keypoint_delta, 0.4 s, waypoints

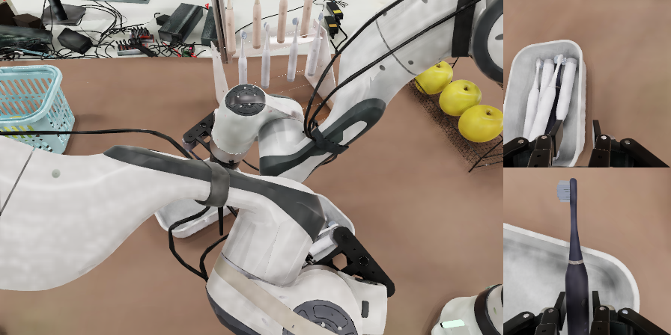R -90 722 499, -23 96 19, 63 0 78, 31. L 134 637 208, 20 87 46, 59 26 -76, 39. Camera 769, 0 80 59, 100 0 0

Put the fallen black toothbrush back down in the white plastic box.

R499495498518499524480499476 L500500500503501497497499504
